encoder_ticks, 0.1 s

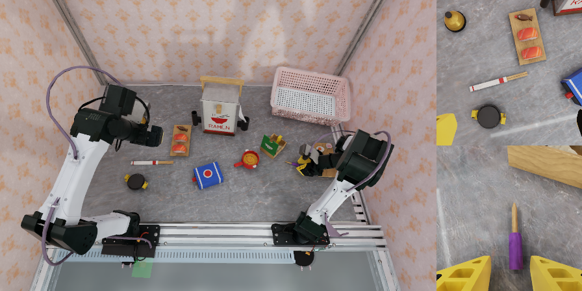R joints -33 112 58 -52 -44 -109, 278 -351 18, 20 68 -70, 94 -33 -5, 31. L joints -12 70 86 -77 -2 -3, 259 237 286, 47 -10 -88, -21 -98 0, 93. Camera -165 -1 939, 50 -1 -86, 0 -100 1
1670,3322,2710,1455,1553,807,31,1913,2844,3028,1173,2028,2009,93

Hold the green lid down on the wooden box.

1686,3306,2687,1511,1548,828,31,1913,2844,3028,1173,2028,2009,93
